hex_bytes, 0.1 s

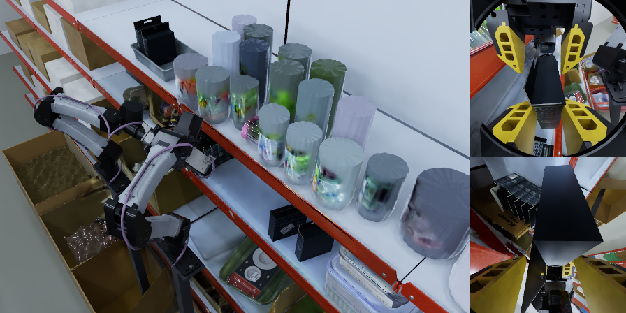R -173 858 987, -13 70 70, -50 56 -65, 67. L -214 888 1025, 84 20 -50, -52 52 -68, 31. Camera 1118, 0 67 75, 100 0 0

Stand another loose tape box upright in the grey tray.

7F47F17CE8097F57E747583F7D47B981E840824FFF
